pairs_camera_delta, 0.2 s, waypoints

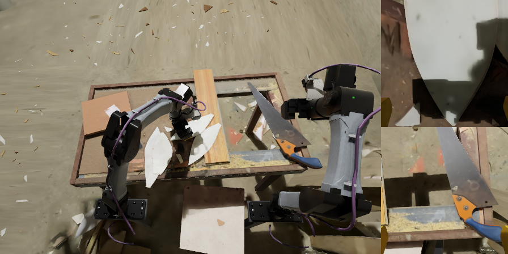R 377 -54 735, 0 2 100, 100 -1 0, 93. L -39 2 993, 17 45 88, 44 77 -47, 93. Camera 922, -1 -49 -87

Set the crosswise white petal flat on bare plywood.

L: position x=+5 y=+10 z=+6 rotation rx=-1.8 ry=+1.5 rz=+1.0
